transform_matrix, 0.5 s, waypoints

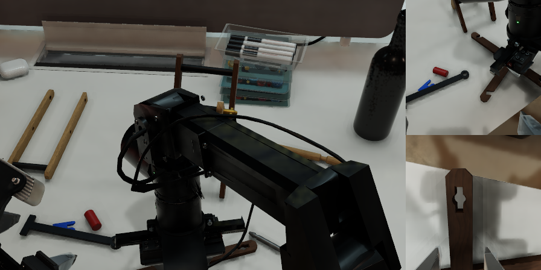R 316 3 26, -24 -6 -97, -24 97 0, 36. L 262 158 167, 69 -38 -62, -48 -88 -1, 88. Camera -28 -56 625, 72 7 -69, 10 -100 0
right matrix: -0.942 -0.238 -0.238 0.316 -0.231 0.971 -0.061 0.003 0.245 -0.002 -0.969 0.026; gripper: 0.036
left matrix: 0.539 -0.483 0.690 0.262 -0.304 -0.875 -0.376 0.158 0.785 -0.007 -0.619 0.167; gripper: 0.088

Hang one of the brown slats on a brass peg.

right matrix: -0.945 -0.232 -0.231 0.316 -0.226 0.973 -0.051 0.005 0.237 0.004 -0.972 0.021; gripper: 0.000
left matrix: 0.538 -0.482 0.691 0.262 -0.305 -0.876 -0.374 0.158 0.786 -0.009 -0.619 0.167
